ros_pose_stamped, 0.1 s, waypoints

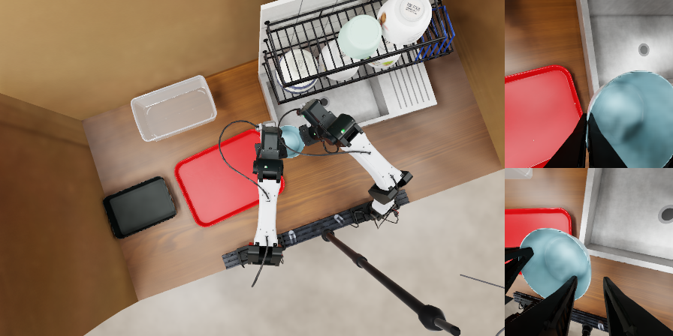R 371 -43 241, 17 19 -97, 8 -98 -18, 32. L 379 75 209, 36 -25 -90, -20 -96 19, 4. Camera 267 185 1306, 5 -1 -100, -34 -94 -1
right_pose: {position: {x: 0.3711, y: -0.0431, z: 0.2415}, orientation: {x: -0.991, y: -0.031, z: -0.087, w: 0.093}}
right_gripper: {position: 0.0324}
left_pose: {position: {x: 0.3789, y: 0.0746, z: 0.2090}, orientation: {x: 0.971, y: -0.081, z: 0.192, w: 0.114}}
left_gripper: {position: 0.0038}

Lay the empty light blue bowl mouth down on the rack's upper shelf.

right_pose: {position: {x: 0.3714, y: -0.0417, z: 0.2339}, orientation: {x: -0.991, y: -0.035, z: -0.091, w: 0.094}}
right_gripper: {position: 0.0337}
left_pose: {position: {x: 0.3792, y: 0.0747, z: 0.2097}, orientation: {x: 0.971, y: -0.079, z: 0.192, w: 0.114}}
left_gripper: {position: 0.0000}
